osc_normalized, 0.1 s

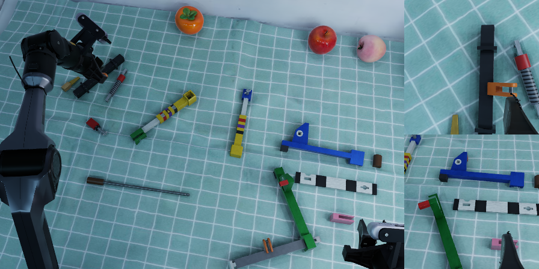R 210 -282 237, 78 7 -63, 8 -100 -1, 35. L 548 355 130, 46 -14 -88, -54 -83 -15, 29. Camera -5 3 1022, 41 6 -91, 15 -99 0

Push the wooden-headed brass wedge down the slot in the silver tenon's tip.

[0.000, 0.000, 0.000, 0.000, 0.000, 0.000, 0.28, -0.035, 0.136, -0.076, -0.012, 0.030, 0.022, 0.43]
